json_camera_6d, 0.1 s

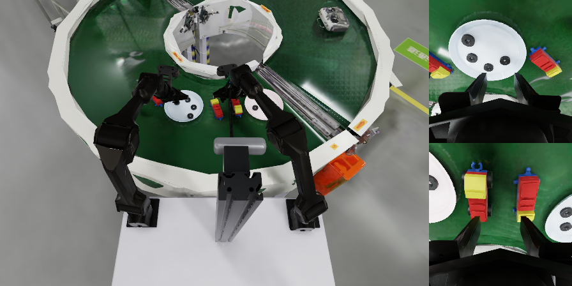R 65 -192 1053, -10 17 98, -97 22 -14, 54. L -176 -188 1025, 8 3 100, -98 -20 8, 41. Camera 936, 1 -47 -88
{"right": {"position": [0.065, -0.192, 1.053], "rotation": [0.239, 0.960, -0.144, -0.966, 0.219, -0.140], "gripper": 0.054}, "left": {"position": [-0.176, -0.188, 1.025], "rotation": [-0.202, 0.979, -0.014, -0.976, -0.200, 0.082], "gripper": 0.041}}

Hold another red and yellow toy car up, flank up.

{"right": {"position": [0.032, -0.188, 1.055], "rotation": [0.276, 0.955, -0.111, -0.953, 0.256, -0.162], "gripper": 0.054}, "left": {"position": [-0.177, -0.187, 1.027], "rotation": [-0.199, 0.980, -0.021, -0.977, -0.196, 0.087], "gripper": 0.042}}
